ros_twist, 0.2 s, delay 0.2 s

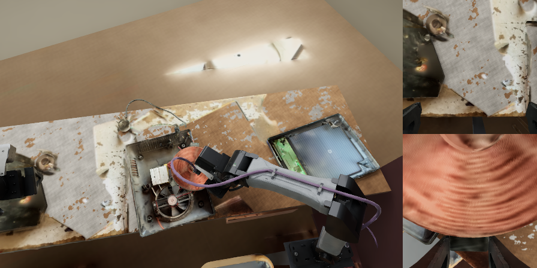R 244 -82 122, 14 16 -98, 72 -70 -1, 32. L 274 445 298, 45 -1 -89, 1 -100 2, 90. Camera 5 -1 951, 46 -7 -88, -14 -99 0

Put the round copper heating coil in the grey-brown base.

right_twist: {linear: {x: 0.012, y: 0.128, z: -0.028}, angular: {x: 0.02, y: 0.02, z: 0.18}}
right_gripper: {position: 0.000}
left_twist: {linear: {x: 0.000, y: 0.000, z: 0.000}, angular: {x: 0.00, y: 0.00, z: 0.00}}
left_gripper: {position: 0.090}
